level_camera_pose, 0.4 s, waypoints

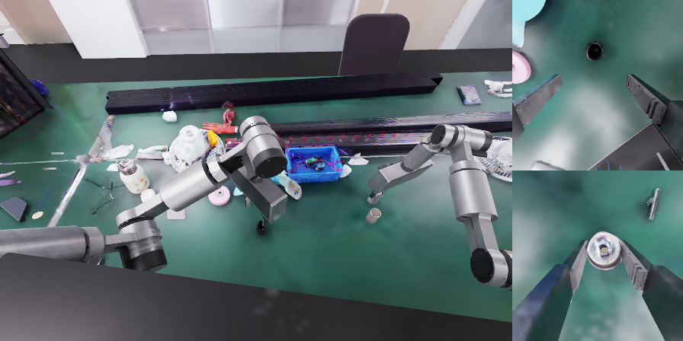R 401 690 444, -5 99 14, 92 -1 39, 31. L -2 599 321, 0 100 0, 62 0 -78, 69. Base. Head 8 52. Camera 740, 0 79 62, 100 0 0
R600672361495599514592499539031 L499650330500600500562500422069 B500500500 E500500

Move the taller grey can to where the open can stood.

R600667361495599514592499539021 L499650330501600500562500422070 E500499
